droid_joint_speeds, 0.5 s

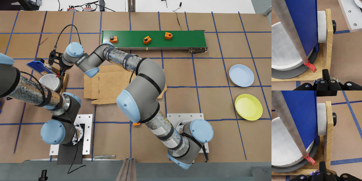R joints 139 -41 69 -149 -68 -28, 405 452 109, 6 59 -80, 100 -10 0, 0. L joints -16 -99 -113 -91 84 173, 244 648 112, -6 -60 -80, -99 11 0, 1. Camera -30 -29 987, 31 -1 -95, -1 -100 1

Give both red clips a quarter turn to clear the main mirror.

[0.01, 0.02, 0.00, -0.02, -0.01, 0.01, 1.00, -0.02, -0.02, -0.02, 0.04, -0.01, -0.02, 1.00]
